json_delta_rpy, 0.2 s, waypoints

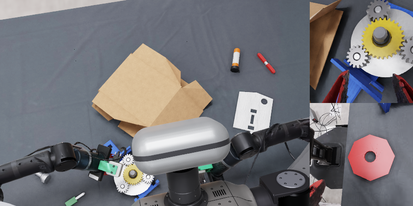R 139 -117 74, -17 54 -82, 98 3 -19, 98. L 244 158 102, -4 -56 -83, -83 49 -29, 47. Camera -26 80 1287, 36 -8 -93, -22 -98 0

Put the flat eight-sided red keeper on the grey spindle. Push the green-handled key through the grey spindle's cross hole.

{"right": {"position": {"x": -5.3, "y": 29.2, "z": -19.8}, "rotation": {"roll": 8.6, "pitch": -5.8, "yaw": 13.4}}, "left": {"position": {"x": -20.2, "y": 47.6, "z": -8.9}, "rotation": {"roll": -3.7, "pitch": 4.3, "yaw": 16.6}, "grip": 0.47}}
